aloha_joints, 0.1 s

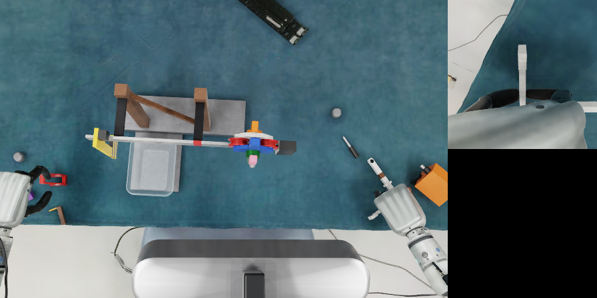R joints -26 -105 82 -76 136 39 37, 290 -399 28, 11 -17 -98, 84 54 0, 7, tips 3 107 101, -9 115 134, -14 82 80, -29 82 69, -48 84 66. L joints -10 -61 1 -90 91 83 -4, 318 389 188, 28 -53 -80, 94 -2 34, 25, tips -5 97 111, 14 118 137, 14 82 75, 29 81 63, 47 85 58. Camera 218 13 1135, 19 0 -98, 0 -100 0
[-0.170, -1.060, 0.011, -1.572, 1.592, 1.444, -0.072, 0.26, -0.005, 0.097, 0.111, 0.014, 0.118, 0.137, 0.014, 0.082, 0.075, 0.029, 0.081, 0.063, 0.047, 0.085, 0.058, -0.457, -1.826, 1.423, -1.328, 2.373, 0.689, 0.638, 0.08, 0.003, 0.107, 0.101, -0.009, 0.115, 0.134, -0.014, 0.082, 0.080, -0.029, 0.082, 0.069, -0.048, 0.084, 0.066]

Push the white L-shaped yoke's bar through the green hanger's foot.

[-0.170, -1.060, 0.011, -1.572, 1.592, 1.444, -0.072, 0.32, -0.005, 0.098, 0.110, 0.014, 0.117, 0.136, 0.014, 0.082, 0.075, 0.029, 0.081, 0.063, 0.047, 0.085, 0.058, -0.477, -1.789, 1.412, -1.395, 2.369, 0.658, 0.679, 0.00, 0.003, 0.107, 0.101, -0.009, 0.115, 0.134, -0.014, 0.082, 0.080, -0.029, 0.082, 0.069, -0.048, 0.084, 0.066]
